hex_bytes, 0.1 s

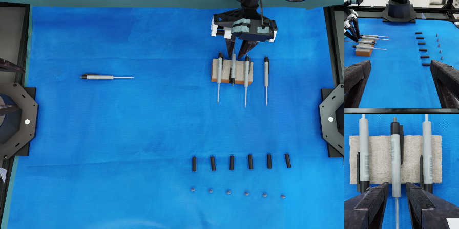R 171 718 337, -7 87 -50, -100 -2 10, 19. L -266 479 163, 100 6 -2, -2 -4 -100, 63. Camera 769, 1 97 24, 100 -1 0

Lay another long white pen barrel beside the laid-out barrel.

803800808800800800B4F800800800800800800000
